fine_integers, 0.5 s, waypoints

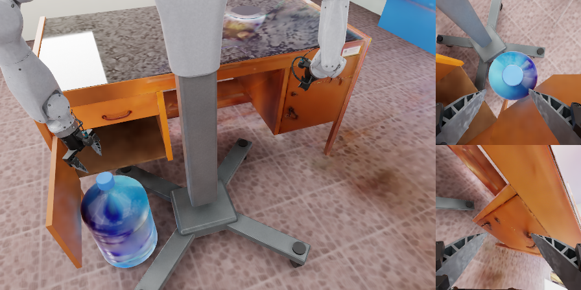R 125 -512 -81, 71 -22 -67, 40 -66 64, 82. L -7 394 -190, -8 -25 -97, -82 57 -8, 80. Camera -839 177 596, 69 -21 -69, -29 -96 0
12480,-51228,-8111,23173,8924,8639,8163,-743,39423,-19003,13535,-26147,2803,8042

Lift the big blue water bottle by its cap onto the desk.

12480,-51228,-8112,23176,8949,8638,8260,-2451,38861,-20493,13610,-25188,2090,8142
